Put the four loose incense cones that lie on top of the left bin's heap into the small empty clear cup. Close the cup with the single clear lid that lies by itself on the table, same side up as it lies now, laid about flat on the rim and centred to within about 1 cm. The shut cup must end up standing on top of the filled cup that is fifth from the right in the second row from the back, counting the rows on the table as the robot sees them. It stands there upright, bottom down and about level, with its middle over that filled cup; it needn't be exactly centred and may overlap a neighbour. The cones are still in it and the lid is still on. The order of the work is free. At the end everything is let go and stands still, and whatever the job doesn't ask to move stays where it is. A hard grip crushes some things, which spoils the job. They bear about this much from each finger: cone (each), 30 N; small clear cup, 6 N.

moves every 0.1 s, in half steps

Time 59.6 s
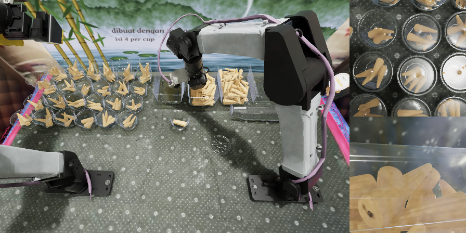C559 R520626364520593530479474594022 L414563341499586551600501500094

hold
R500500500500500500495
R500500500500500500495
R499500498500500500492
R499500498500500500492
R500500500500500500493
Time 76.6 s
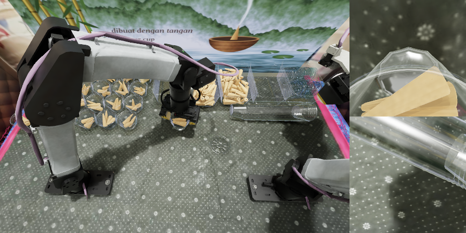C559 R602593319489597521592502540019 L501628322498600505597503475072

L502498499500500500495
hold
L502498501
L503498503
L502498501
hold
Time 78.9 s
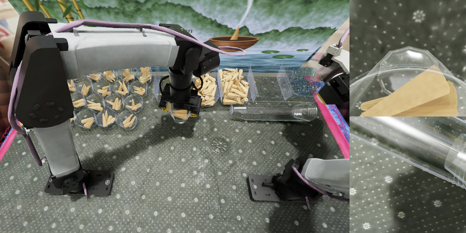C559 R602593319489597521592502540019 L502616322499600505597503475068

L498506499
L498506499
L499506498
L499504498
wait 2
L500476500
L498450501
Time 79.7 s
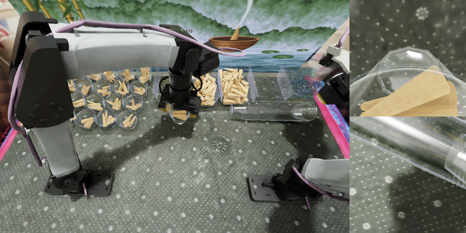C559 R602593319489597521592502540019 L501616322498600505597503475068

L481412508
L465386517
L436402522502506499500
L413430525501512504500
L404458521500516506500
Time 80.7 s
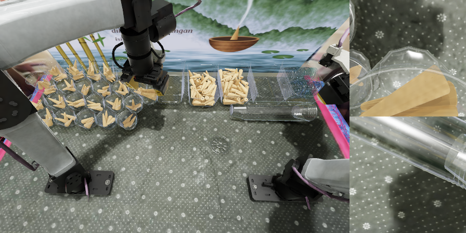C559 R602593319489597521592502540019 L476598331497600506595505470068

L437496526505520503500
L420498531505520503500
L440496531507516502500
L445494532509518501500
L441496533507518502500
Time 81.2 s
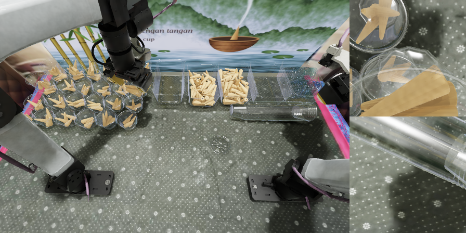C559 R602593319489597521592502540019 L464597334496600506593506464068

L425498536507518502500
L442496530507514502500
L444496530507518502500
L441496533507520502500
L423498536507520502500
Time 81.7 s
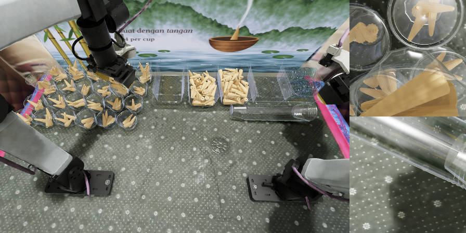C559 R602593319489597521592502540019 L451597338495600507591507459068

L442496530506516500500
L444496530507518502500
L439496533509520501500
L424496540509520501500
L443496532507516502500
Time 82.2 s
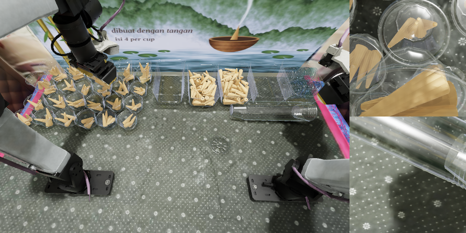C559 R602593319489597521592502540019 L437597343495600509589508455068

L445496532507520502500
L442496535507522502500
L423496542509520501500
L443496539508516500500
L446496544509518501500
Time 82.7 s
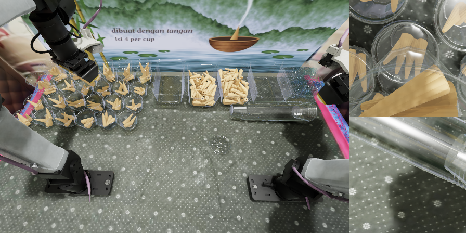C559 R602593319489597521592502540019 L423597346494599510586510450068

L442498549507520502500
L425498555507520502500
L443500545506516500500
L445500544506518500500
L439500546506520500500
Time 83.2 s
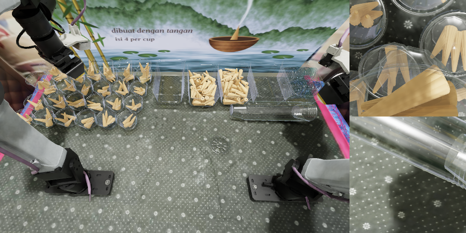C559 R602593319489597521592502540019 L411596351494599512582512444068

L424500553507520502500
L441502541506514500500
L444502542506518500500
L438500544506518500500
L424500553506520500500
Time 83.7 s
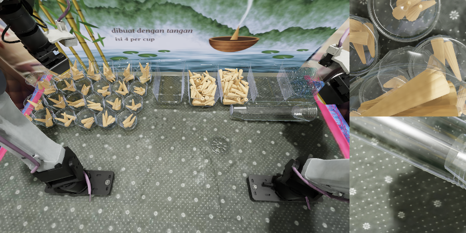C559 R602593319489597521592502540019 L398596357493599515578514439068

L441504539504514499500
L445514538501516498500
L445522538501518496500
L440526544501518496500
L453542531494512494500
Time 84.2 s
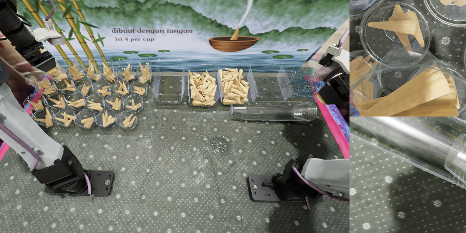C559 R602593319489597521592502540019 L383598363494599515575515435068

L477548526491510492500
L496548522491510490500
L498542520493508490500
L501532518495506491500
L501526516496504493500
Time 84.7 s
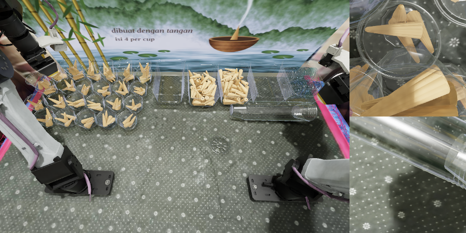C559 R602593319489597521592502540019 L381606364497600509573508432068

L500524515496504493500
L502526514496504493500
L502528514496504493500
L502530514496504493500
L502528514496504493500
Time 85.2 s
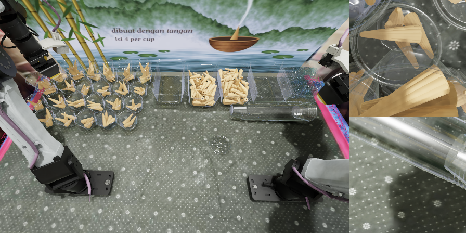C559 R602593319489597521592502540019 L381609365498600506573505432068

L502522514498504492500
L502516514498502494500
L504510511
L504510511
L503512510
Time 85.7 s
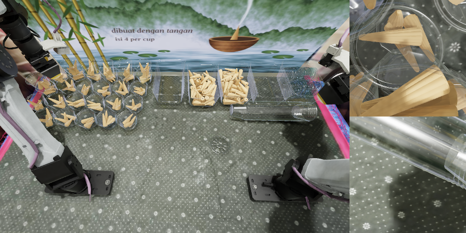C559 R602593319489597521592502540019 L381610365499600505573504432068

L503512510
L502512508
L504506505
L501502504
hold
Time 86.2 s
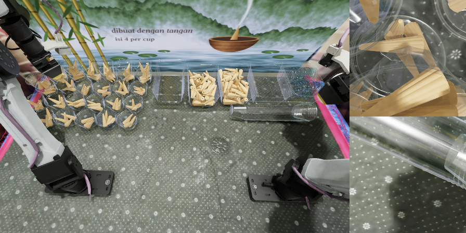C559 R602593319489597521592502540019 L381611366501600505573503431068

hold
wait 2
L498508501
L496514501
L496516501
L496522501
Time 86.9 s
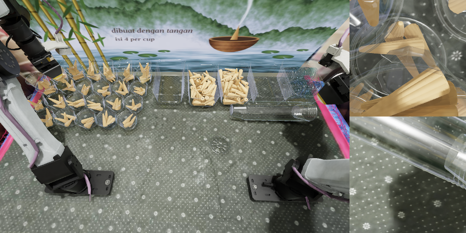C559 R602593319489597521592502540019 L381612367501600505572503431068

L496524501
L496524499
L496524499
L496524499
L498522499
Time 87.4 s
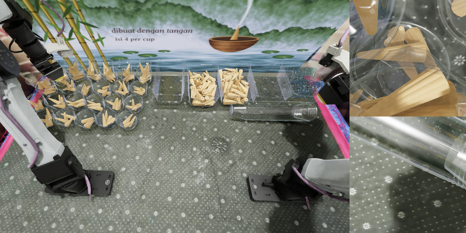C559 R602593319489597521592502540019 L381614367501600505572502431068

L496516499
L496512499
L498512499
L497512497
L497512497
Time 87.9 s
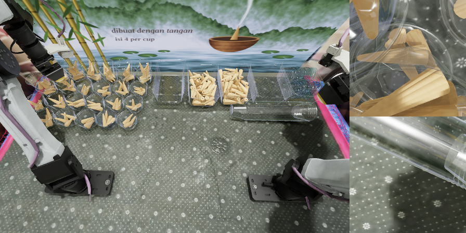C559 R602593319489597521592502540019 L381615367501600505572503431068

L498508499
L496504499
hold
hold
hold
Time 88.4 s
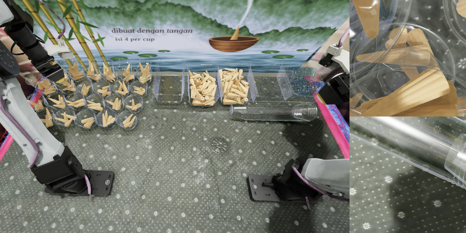C559 R602593319489597521592502540019 L380616367501600505572503431068

hold
hold
L502500499500502500510
L502500499500502500510
L502500499500502500506
hold
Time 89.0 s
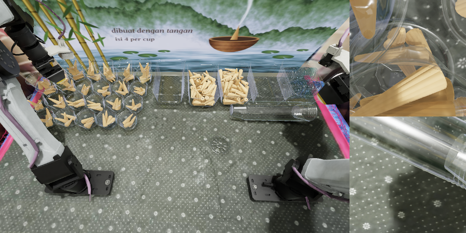C559 R602593319489597521592502540019 L380617367501600505572502431077

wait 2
L500482500
L500466500
L502436499
L502412499
L531424484
L561450467494504495500
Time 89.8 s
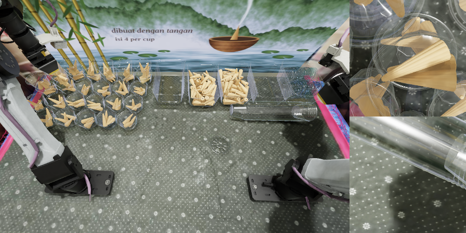C559 R602593319489597521592502540019 L381606368500600507572505430077

L583468451492506494500
L595462454499506496500
L595458460506504498500
L589466464510502499500
L562474479510498499500
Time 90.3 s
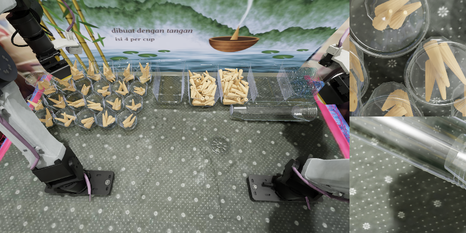C559 R602593319489597521592502540019 L398605358503600501566499425077

L562480483510498499500
L566482484510498499500
L580482473510500499500
L567478481510500499500
L566476482512500498500
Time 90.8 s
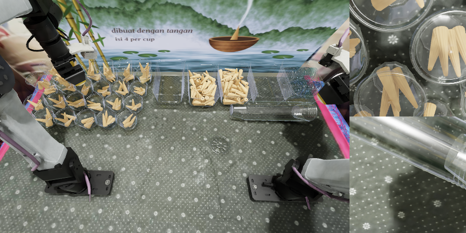C559 R602593319489597521592502540019 L412605353504600502563499422077

L567480481511498496500
L579484471510500497500
L567480481510498497500
L566480482510498497500
L569482479510498497500
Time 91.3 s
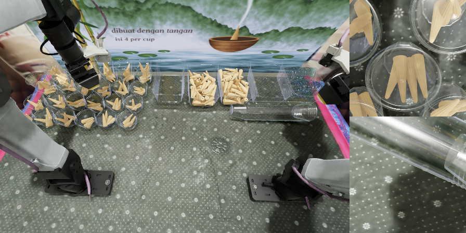C559 R602593319489597521592502540019 L425604348505600504560500420077

L579486470507498496500
L566484478507498496500
L563482481509496495500
L566484478509496495500
L579486470507498496500
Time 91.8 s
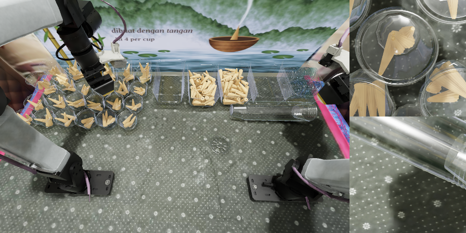C559 R602593319489597521592502540019 L437605344506600504558499418077

L566484476507498496500
L564484478509496495500
L566486476509494495500
L579486471509498495500
L564484478509498495500
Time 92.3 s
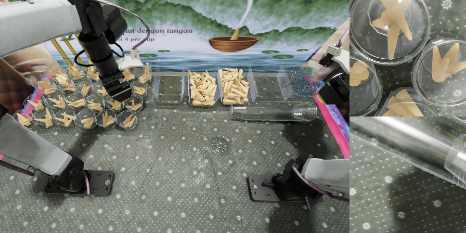C559 R602593319489597521592502540019 L454605337507600504552499415077

L561484479507496496500
L564486478507494496500
L577486472506496494500
L565486480506496494500
L564486484506496494500
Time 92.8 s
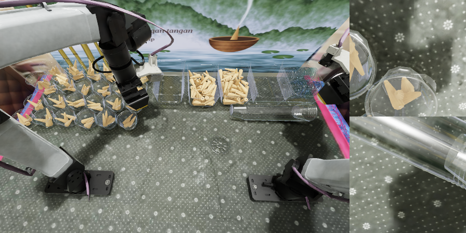C559 R602593319489597521592502540019 L467605330508600504549499413077

L571488485506496494500
L586488480508498493500
L572488488508496493500
L570486491508496493500
L575486492508494493500
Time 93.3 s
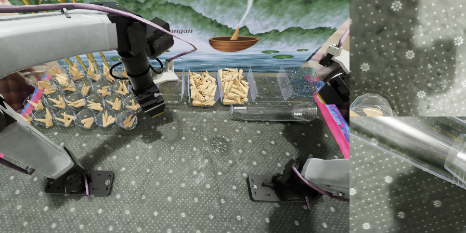C559 R602593319489597521592502540019 L480605325510599504547499412077

L588486486508498493500
L572488488507498496500
L570488489507496496500
L574486488506496494500
L585486482506498494500
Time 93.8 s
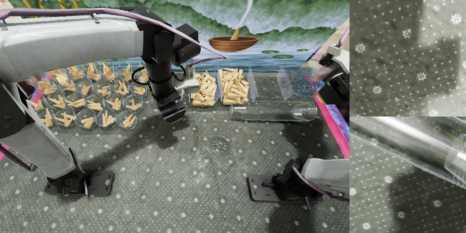C559 R602593319489597521592502540019 L494606320512599504543499410077

L571488485506498494500
L571488485506498494500
L572488484506498494500
L586488482508498493500
L568490483507498496500
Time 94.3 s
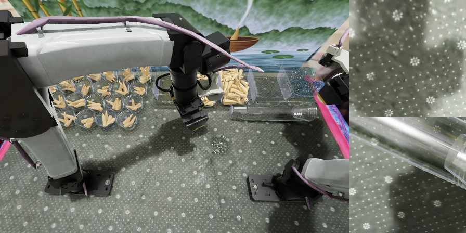C559 R602593319489597521592502540019 L509606314514599505539499408077

L567490481505498496500
L570488483507498496500
L583488479507500496500
L563490481506500498500
L561498479506500498500
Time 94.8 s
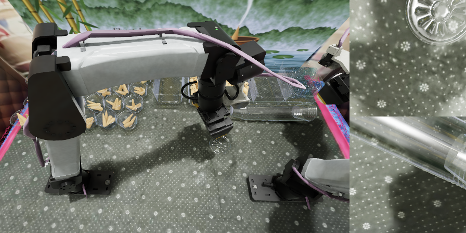C559 R602593319489597521592502540019 L524606309517598505536499407077

L561506479506500498500
L569510479
L559508482506500498500
L538518488
L520522498
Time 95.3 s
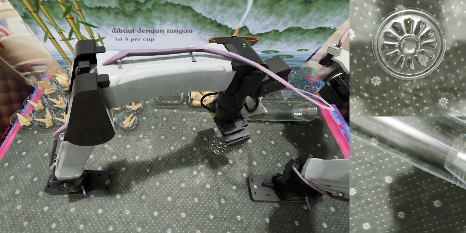C559 R602593319489597521592502540019 L534610304517598505533499406077

L515526502506496498500
L518532503506496498500
L516534504506496498500
L518528505506496498500
L518522503505496496500
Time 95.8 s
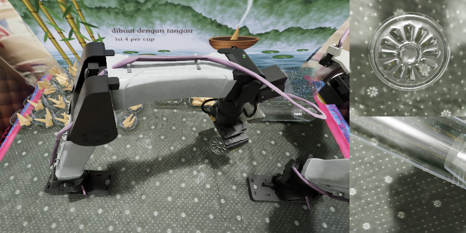C559 R602593319489597521592502540019 L535615304517598505534499406077

L518518503505496496500
L515520502506496498500
L515520502506496498500
L513516500
L511512501
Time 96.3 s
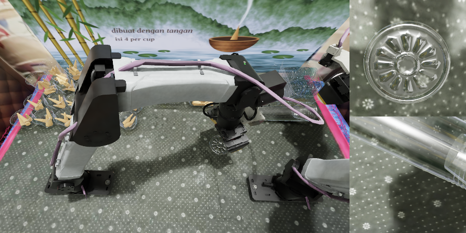C559 R602593319489597521592502540019 L536618304517598506534499406077

L509506503
L509504503
L507504502
L507504502
L505504503
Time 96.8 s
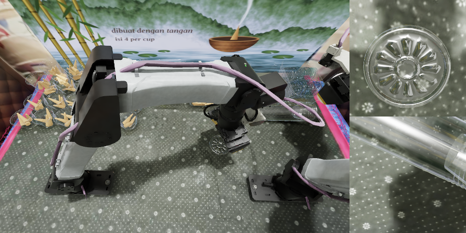C559 R602593319489597521592502540019 L537619304517598507535501406077

L505502503
hold
hold
hold
hold
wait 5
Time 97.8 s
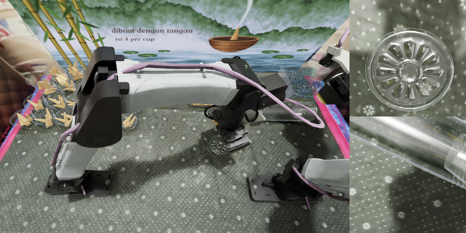C559 R602593319489597521592502540019 L537619305517598508535502407077

L500522500497502505516
L499546498495502510516
L499566498494502514508
L497568497494500514500
L499554498495500512500
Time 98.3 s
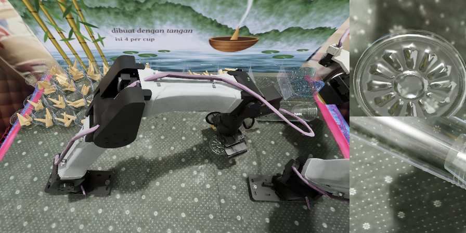C559 R602593319489597521592502540019 L537629304510599506535502406093

L502536499496500507500
L504518499
L499516498
L499516498497502503500
L499520498
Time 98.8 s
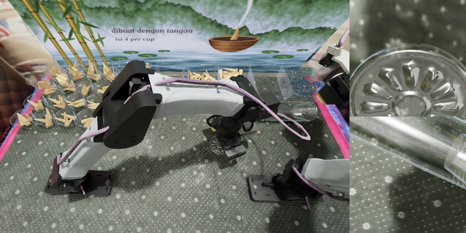C559 R602593319489597521592502540019 L537634305507600505535503406093

L497524497495502506500
L497522497497500505500
L499518498497500505500
L499516498
L499510498
